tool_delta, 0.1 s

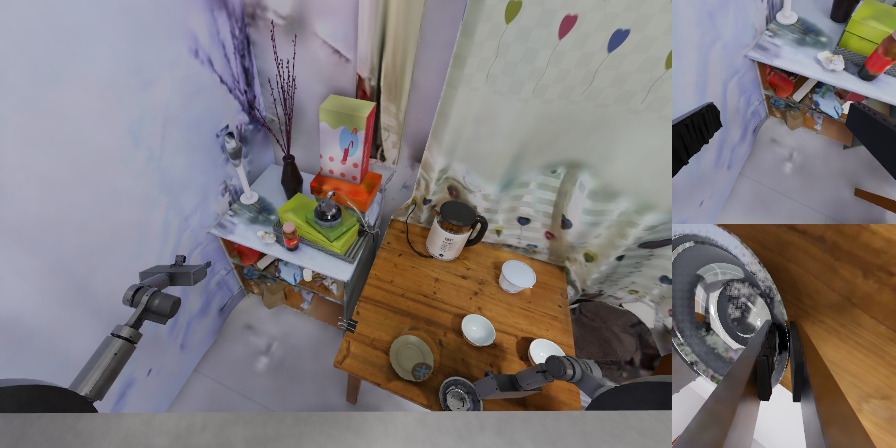R 442 1066 200, -34 94 -4, 93 35 9, 9. L -515 866 578, 2 66 75, 100 -2 -1, 96. Base. Camera 1104, -1 75 66, 100 1 0

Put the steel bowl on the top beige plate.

R500497495500500500491 L500500500 B500500500
